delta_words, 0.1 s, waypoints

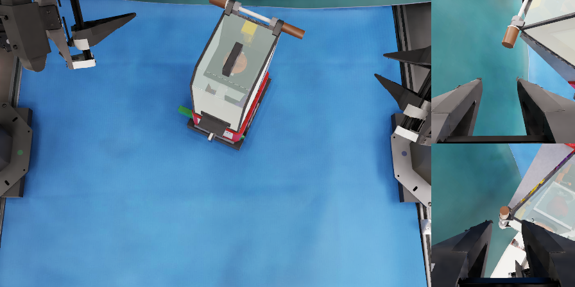R 249 493 222, -53 61 59, -33 49 -81, 24. L -122 484 315, 93 21 30, 9 67 -74, 28. Camera 790, 1 97 22, 100 -1 0

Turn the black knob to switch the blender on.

R right 2 down 7 away 1 tipaway 0 open 1 L right 22 up 6 near 3 tipnear 8 ccw 7 tipright 2 open 1
